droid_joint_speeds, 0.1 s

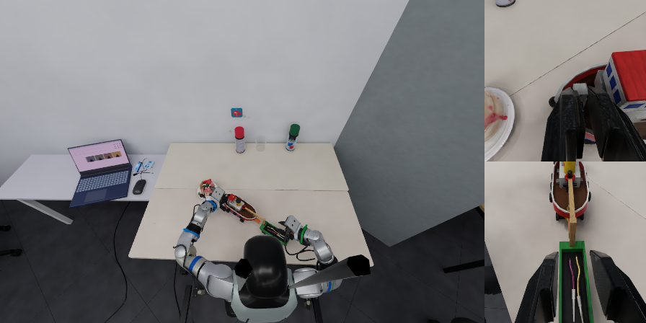R joints -14 -44 -25 -55 46 82 42, 230 -96 155, 48 72 -50, 83 -56 -1, 29. L joints -54 63 -42 11 -62 29 -19, 406 159 114, 69 -50 -52, -60 -80 -3, 11. Camera -72 47 1008, 63 2 -78, 0 -100 -3

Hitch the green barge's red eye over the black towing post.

[0.00, 0.00, 0.00, 0.00, 0.00, 0.00, 0.00, 0.63, -0.30, -0.19, -0.14, 0.85, 0.31, -0.23, -0.64, 1.00]
